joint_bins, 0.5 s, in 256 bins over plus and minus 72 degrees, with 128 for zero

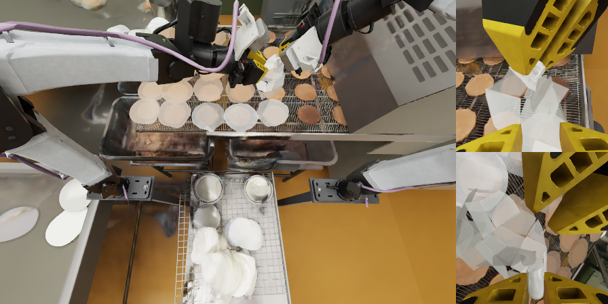R joints 31 87 88 -58 -21 -110, 291 -124 639, 26 58 -77, 44 64 63, 8. L joints -50 99 73 5 26 14, 277 -72 617, 20 -92 -33, -98 -19 -7, 24. Camera -78 11 926, 36 1 -93, 1 -100 0

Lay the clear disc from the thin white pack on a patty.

128 128 128 128 128 128 0 126 136 135 130 126 127 61
